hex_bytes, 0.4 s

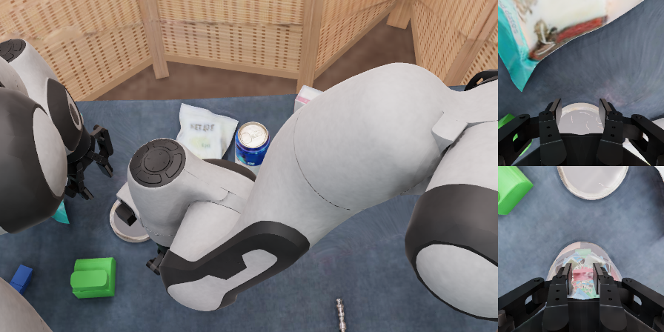R -107 943 327, 1 100 -1, 63 0 77, 26. L -279 954 472, 18 98 -11, 56 -1 83, 46. Camera 1017, 0 88 47, 100 0 0

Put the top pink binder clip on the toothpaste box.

7FE7F98007EC803803E73800800800800800800762
